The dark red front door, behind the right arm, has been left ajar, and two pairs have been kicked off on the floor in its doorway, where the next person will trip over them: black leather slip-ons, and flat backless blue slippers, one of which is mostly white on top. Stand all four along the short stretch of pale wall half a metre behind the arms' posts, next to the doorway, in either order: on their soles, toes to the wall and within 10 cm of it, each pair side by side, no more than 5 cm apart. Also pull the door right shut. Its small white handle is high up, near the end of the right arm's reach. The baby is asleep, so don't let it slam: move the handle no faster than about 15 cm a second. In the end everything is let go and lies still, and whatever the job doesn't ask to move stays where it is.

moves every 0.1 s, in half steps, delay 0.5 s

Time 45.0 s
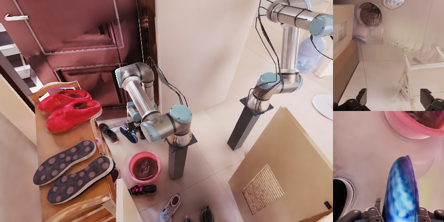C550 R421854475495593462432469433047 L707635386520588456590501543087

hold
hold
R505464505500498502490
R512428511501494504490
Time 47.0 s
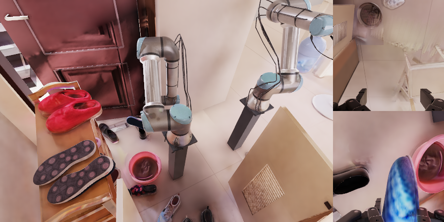C550 R457809480470590470514473405047 L707635386520588456590501543087

R640520552545428553490
R641534556547428556490
R643550559551428556490
R646560561553428557490
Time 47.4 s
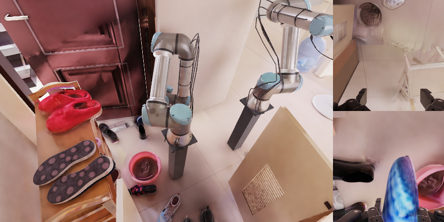C550 R474805484459587472546494412047 L707635386520588456590501543087

R648568564559428558490
R651572567561428559490
R653576569566430560490
R655578569568432560490
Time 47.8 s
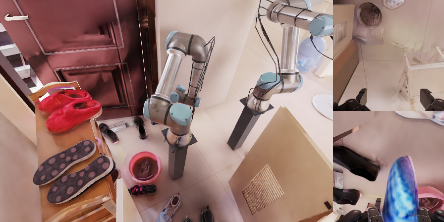C550 R491808491448582474569522431047 L707635386520588456590501543087

R657584570572434561490
R657588570575436560490
R644614569573442557490
R633638567570448553490
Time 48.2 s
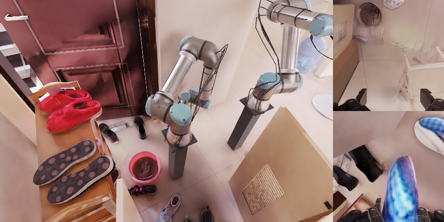C550 R509816499437574475576553463047 L707635386520588456590501543087

R593664552553464538490
R559682538535476526490
R528678523519488515490
R510668512508494508490
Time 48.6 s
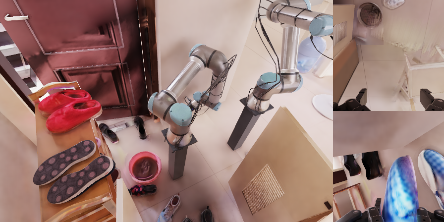C550 R527826508426564477565576503047 L707635386520588456590501543087

R501638504503498505490
R498612502
R496584499
R496564499
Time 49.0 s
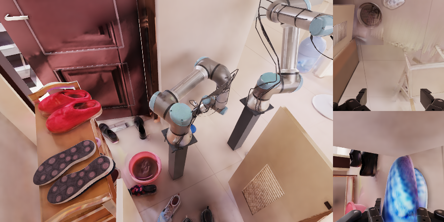C550 R539846514421557478550582528047 L707635386520588456590501543087

R496542499
R497526497
R497514497
R497508497
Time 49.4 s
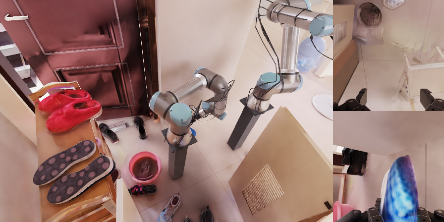C550 R539862515420556478549582530047 L707635386520588456590501543087

R497504497
R496504499
hold
hold
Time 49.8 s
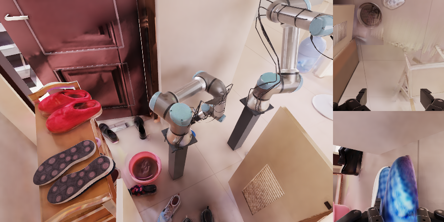C550 R539866515420556478549582530047 L707635386520588456590501543087

hold
hold
hold
hold
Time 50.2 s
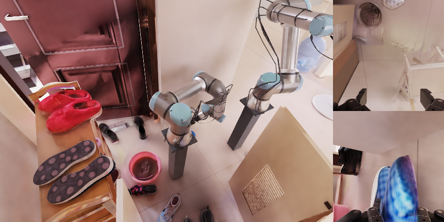C550 R539867515420555478549582530047 L707635386520588456590501543087

R502498500500500498527
R504498501500500498527
R521498505500500498527
R541498511500500500527
R577496521500500500524
R604496529502500500508
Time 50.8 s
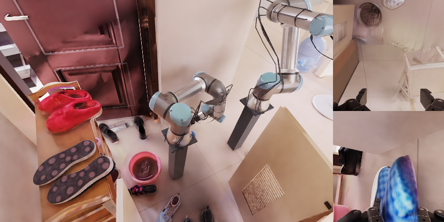C550 R539867515420555478548582530047 L707635386520588456590501543087

R624472532500500500514
R640444535500500500514
R599394524501498496514
R555352512503498495514
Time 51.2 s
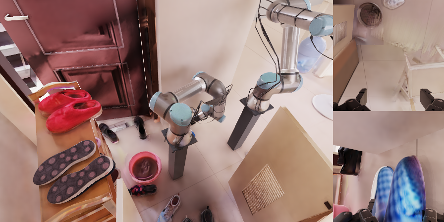C550 R541867516420556478549582530074 L707635386520588456590501543087

R482340496507496485500
R419342478509496479500
R367362462512494472500
R333380450514494466500
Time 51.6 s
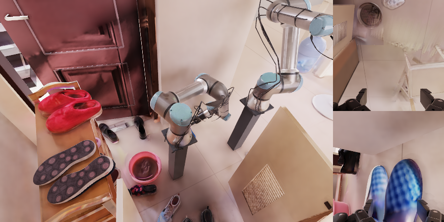C550 R555863519420555478549582529083 L707635386520588456590501543087

R317390439516492465500
R313392429517492463500
R317388418519492461500
R324384409519492461500
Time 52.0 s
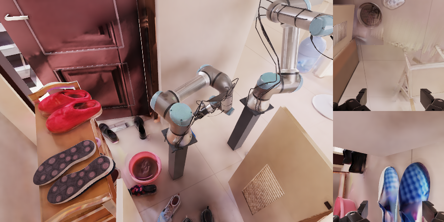C550 R553845519424561478553578532087 L707635386520588456590501543087

R334378399519494461500
R342374393521494462500
R339376394519494461500
R334380399519494459500
